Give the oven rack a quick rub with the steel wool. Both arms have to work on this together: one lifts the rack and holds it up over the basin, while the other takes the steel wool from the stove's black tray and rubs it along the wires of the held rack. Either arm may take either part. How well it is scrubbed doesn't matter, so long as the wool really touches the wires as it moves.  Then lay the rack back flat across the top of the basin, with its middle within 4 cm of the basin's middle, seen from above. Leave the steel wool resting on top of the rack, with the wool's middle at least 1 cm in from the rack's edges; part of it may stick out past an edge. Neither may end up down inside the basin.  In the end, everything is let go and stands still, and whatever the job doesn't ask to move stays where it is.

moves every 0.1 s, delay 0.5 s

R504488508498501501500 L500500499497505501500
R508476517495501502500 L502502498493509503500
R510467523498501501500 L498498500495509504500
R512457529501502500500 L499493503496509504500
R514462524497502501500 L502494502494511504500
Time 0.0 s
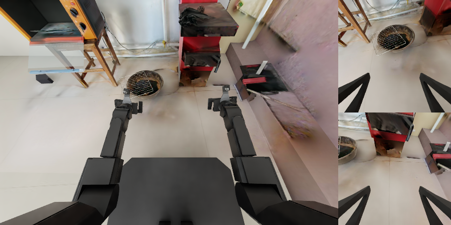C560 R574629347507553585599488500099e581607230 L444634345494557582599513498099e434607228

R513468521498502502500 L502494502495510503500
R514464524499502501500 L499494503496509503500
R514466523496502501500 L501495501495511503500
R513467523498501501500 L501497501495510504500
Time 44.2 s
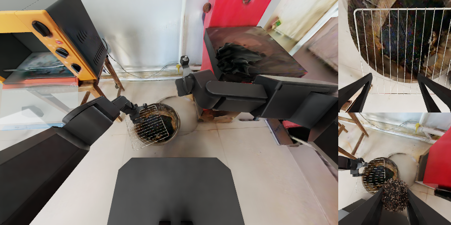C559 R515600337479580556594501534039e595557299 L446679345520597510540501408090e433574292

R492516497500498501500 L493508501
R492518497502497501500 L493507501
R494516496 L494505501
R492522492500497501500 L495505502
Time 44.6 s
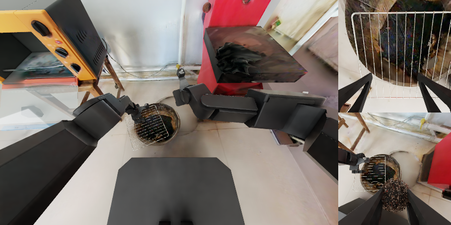C559 R512610334477579557593501536039e593564295 L448681345520597509540500408090e437573295

R491515496501497501500 L495505503
R492525493500498500500 L495506503
R492519495 L496505503
R491526491500497500500 L495504504
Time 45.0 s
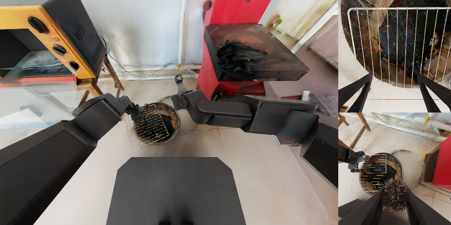C560 R508613333476578558593501538039e590567293 L445680345520598509540500408090e435572295

R492518494501497501500e497518493 L495504503
R491523494501497501500e496522491 L496506504
R490529493501497501500 L496507503
R491525495 L496506504
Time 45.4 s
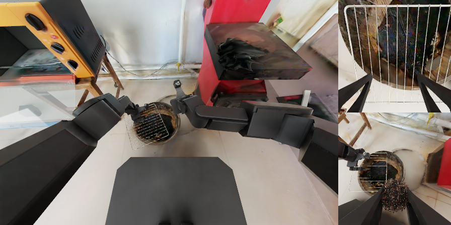C560 R507618329475578558592501540039e590571289 L445680342520598509541500409090e435572293

R492523496501499501500 L496506504
R491518497502498501500 L496505504
R493519494 L496504504
R493515495500498501500 L496503503
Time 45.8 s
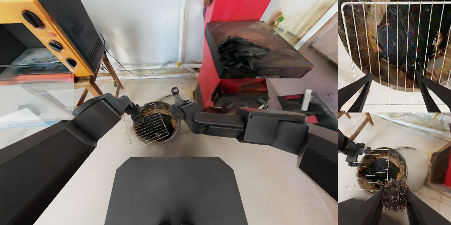C559 R508625328472577557590500544039e591575288 L448679344520598509541500409090e438571295

R492510498501497501500 L496502504
R494510498 L496502503
R494507498e497510496 L496501504
R493507496e497510495 L496501503
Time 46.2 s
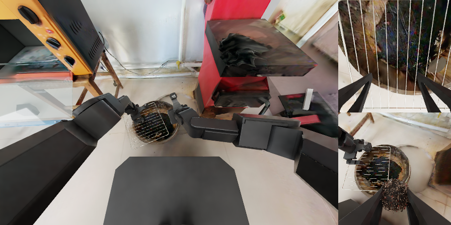C560 R504632325472576558590500544039e587580283 L445681343520598509540500408090e435573294

R494506497 L497500503
R494504501501499502500 L497501504
R494502502 L497501503
R496501501 L498500503
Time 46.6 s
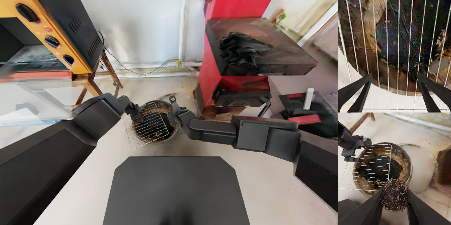C559 R507638325470576558588499547039e591584284 L448682344520598509542500409090e439575295

R495497502 L498500502
R495496502 L497500503
R494495502 L498499503
R494495502 L497499503
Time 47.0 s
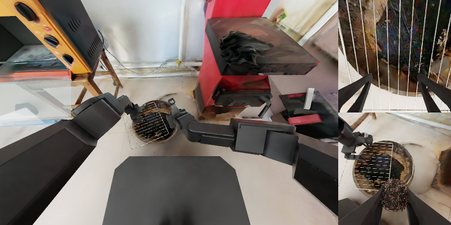C559 R506640324469576558588499548039e590585283 L448682344520598509542500409090e439574295

R494494502 L498498503
R494494502 L498498503
R494494502 L498498503
R494494502 L498499503
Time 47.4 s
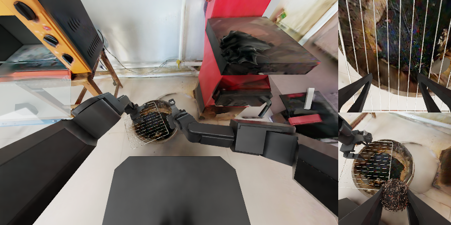C559 R506640325469576558588499548039e590585283 L448682345520598509542500409090e439574295

R494494502 L498499503
R495495502 L498499502
R497496502 L498500501
R498497501 L498499502
R498498501 L498500502
L498500502
L499500502
L498500501
L498499501
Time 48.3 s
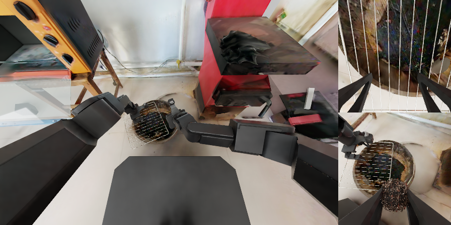C559 R505639324469575558588500548039e590585283 L448682345520598509541500409090e439574295

L498499502
L499500502
L500500502
L500500502
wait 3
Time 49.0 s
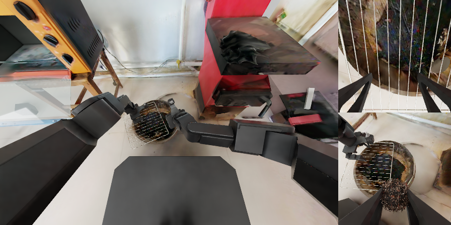C559 R505639324468575558588500548039e590585283 L448682344519598509541500409090e439574295

L500503502
L500506502
L500508503
R501502502 L500509503
R502503502 L500509503
R503503502 L500508503
R503502502 L500508503
R503502502 L500507503
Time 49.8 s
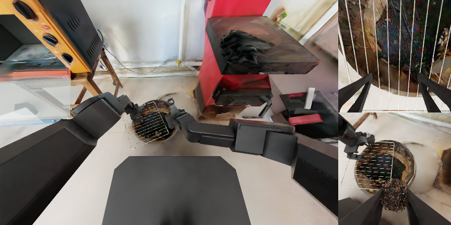C559 R505638324468576557588501548039e590586283 L448682344519598509541500409090e439575295

R503502502 L500508503
R504503502 L500509502
R504503502 L499508501
R505504502 L499508500500500500493
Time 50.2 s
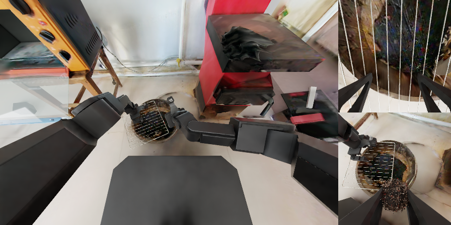C560 R506634325468576557588502547039e592584285 L449681346519598509541500409090e441574297

R506504501 L498509499500500501493
R505502502 L499509500
R506504501 L499509499
R506504501 L500508498
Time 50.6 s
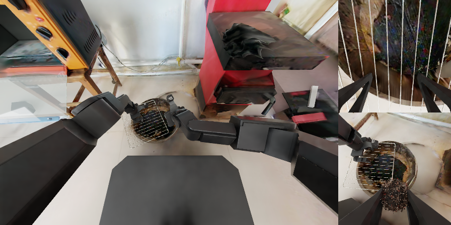C560 R499632323469576558589502545039e585583281 L445682345519598509538501408088e435574296

R505503502 L498507498499499500460
R505504501 L499506498499499500460
R506504501 L498504498499499500460
R506503501 L498504497499499500460
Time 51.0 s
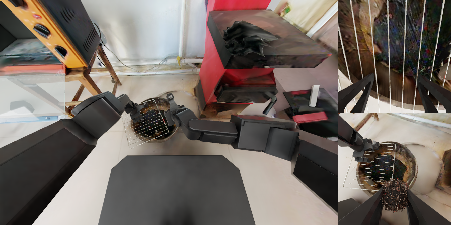C560 R500630323469576558589502545039e585582282 L444681346519598510538502408083e435574296

R506503501 L498504497499499500460
R506503501 L498504497
R505503501 L498504497
R504502501 L498504496
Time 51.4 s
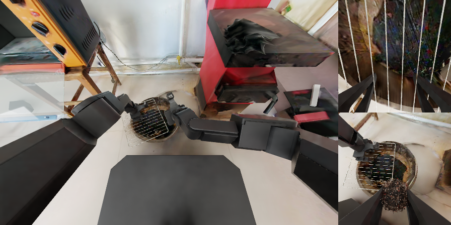C560 R499625324468575557588502547039e585578285 L443677346519598510540501408073e434570296

R502501501 L497504497
R502501501 L498504497
R502502501 L498504497
R502503500 L499504497
